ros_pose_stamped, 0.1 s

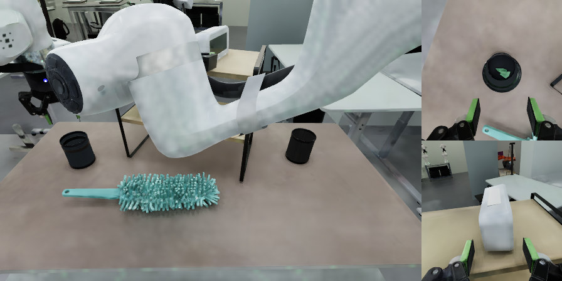R 477 4 510, 88 -44 -16, -44 -90 1, 69. L 502 386 324, 19 10 -98, 49 -87 0, 65. Camera -74 -9 674, 80 -3 -60, -3 -100 2
right_pose: {position: {x: 0.4768, y: 0.0040, z: 0.5103}, orientation: {x: 0.744, y: -0.170, z: 0.629, w: 0.149}}
right_gripper: {position: 0.0694}
left_pose: {position: {x: 0.5018, y: 0.3863, z: 0.3235}, orientation: {x: -0.962, y: -0.252, z: -0.106, w: 0.027}}
left_gripper: {position: 0.0654}

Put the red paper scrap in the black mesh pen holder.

right_pose: {position: {x: 0.4592, y: 0.0173, z: 0.5139}, orientation: {x: 0.751, y: -0.174, z: 0.620, w: 0.141}}
right_gripper: {position: 0.0427}
left_pose: {position: {x: 0.5019, y: 0.3862, z: 0.3235}, orientation: {x: -0.962, y: -0.251, z: -0.107, w: 0.026}}
